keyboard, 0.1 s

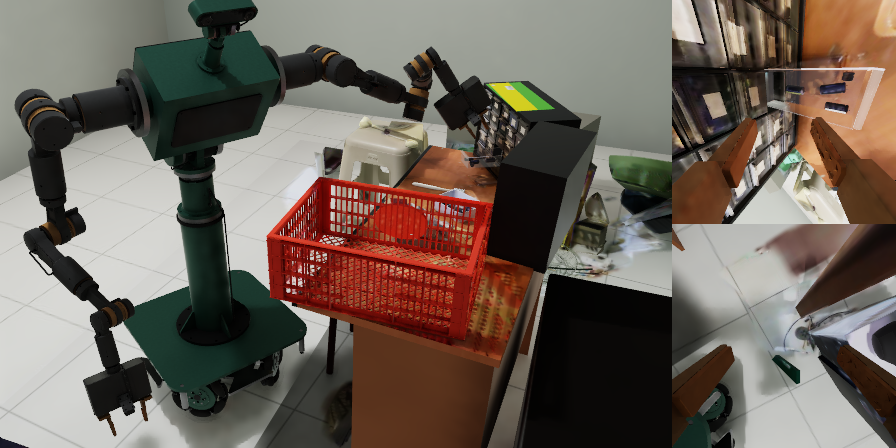R -518 1197 1090, 18 95 -27, -80 -1 -59, 72. L 427 664 1730, 56 82 10, -81 57 -14, 37. Base. Camera 826, 0 50 87, 100 0 0

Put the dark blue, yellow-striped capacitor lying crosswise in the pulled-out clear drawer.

esc
